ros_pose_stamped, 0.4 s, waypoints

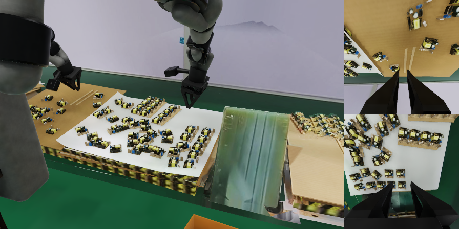R 463 -307 115, 3 17 -98, 100 -10 1, 42. L 525 210 81, 34 -3 -94, 10 100 0, 18. Camera -343 -499 522, 83 27 -48, 31 -95 0
right_pose: {position: {x: 0.4634, y: -0.3074, z: 0.1148}, orientation: {x: -0.737, y: -0.670, z: -0.067, w: 0.055}}
right_gripper: {position: 0.0424}
left_pose: {position: {x: 0.5245, y: 0.2101, z: 0.0813}, orientation: {x: 0.048, y: 0.984, z: -0.009, w: 0.173}}
left_gripper: {position: 0.0178}

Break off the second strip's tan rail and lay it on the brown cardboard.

right_pose: {position: {x: 0.4633, y: -0.3079, z: 0.1146}, orientation: {x: -0.740, y: -0.667, z: -0.066, w: 0.059}}
right_gripper: {position: 0.0436}
left_pose: {position: {x: 0.5246, y: 0.2103, z: 0.0809}, orientation: {x: 0.049, y: 0.984, z: -0.009, w: 0.173}}
left_gripper: {position: 0.0192}
